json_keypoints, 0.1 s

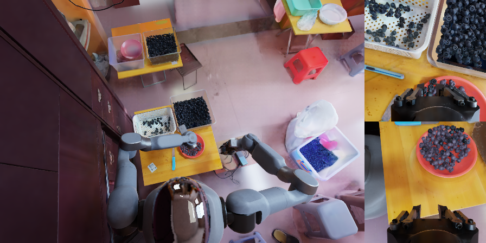R 340 -283 108, 2 42 -91, 100 -3 1, 33. L 454 -7 90, 29 15 -95, 42 -91 -1, 23. Camera 73 -7 1459, 35 -1 -94, -4 -100 -1
{"right": {"points": [337.7, -333.4, 216.8, 313.8, -281.8, 107.8, 367.1, -283.5, 108.4]}, "left": {"points": [418.9, -24.9, 203.4, 462.7, -27.0, 89.6, 444.6, 12.3, 90.2]}}

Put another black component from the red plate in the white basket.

{"right": {"points": [337.6, -333.6, 216.8, 313.4, -282.1, 107.8, 367.5, -283.8, 108.4]}, "left": {"points": [419.1, -27.8, 191.2, 463.2, -29.7, 77.5, 444.9, 9.9, 78.1]}}
